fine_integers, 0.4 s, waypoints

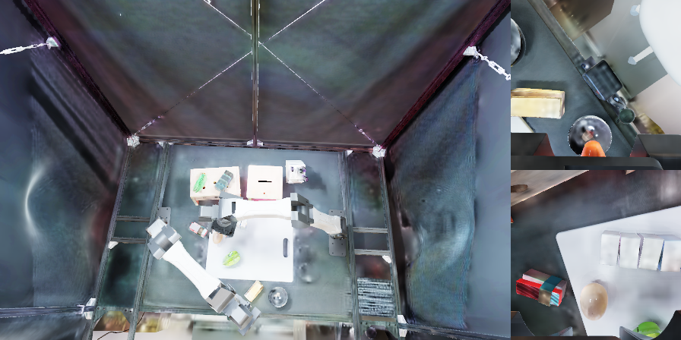R -33 117 89, 4 16 -99, -25 -95 -16, 54. L -278 66 79, -14 -17 -98, -79 62 0, 24. Camera -277 -31 1345, 39 1 -92, 2 -100 0
-3332,11728,8933,-29558,3824,-363,5412,-27765,6603,7859,12858,-26452,1336,2438

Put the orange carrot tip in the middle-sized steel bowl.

-3389,11979,8321,-29521,4201,-368,5471,-27522,6656,8296,12922,-26282,1600,1161
